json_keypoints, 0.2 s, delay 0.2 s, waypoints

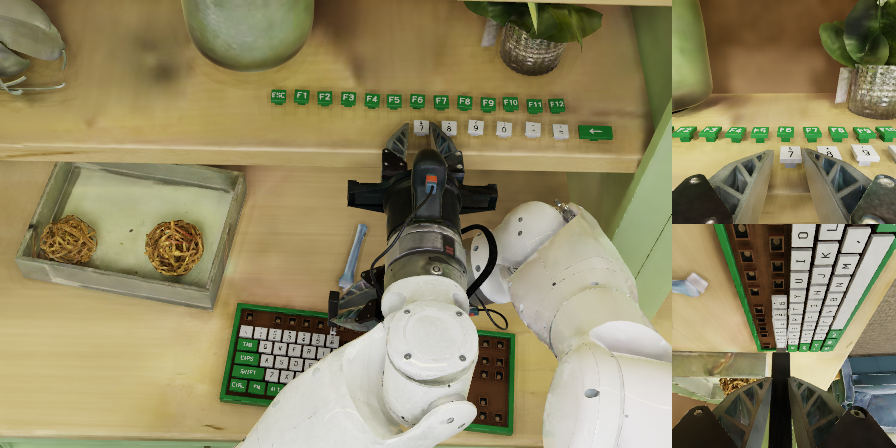R 559 -37 116, 10 72 -68, -99 13 0, 15. L 639 -119 362, 99 -3 -17, -3 -100 0, 23. Camera 9 -17 1196, 53 -1 -85, 0 -100 2
{"right": {"points": [547.1, -123.5, 198.2, 575.9, -38.9, 116.2, 541.6, -34.2, 116.3]}, "left": {"points": [520.3, -116.0, 382.0, 638.0, -140.5, 361.9, 639.1, -97.8, 362.1]}}

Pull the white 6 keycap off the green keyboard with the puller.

{"right": {"points": [546.6, -122.8, 198.0, 568.2, -37.6, 115.6, 548.4, -35.1, 115.5]}, "left": {"points": [499.6, -114.7, 389.5, 617.2, -140.3, 370.0, 618.8, -97.9, 370.1]}}
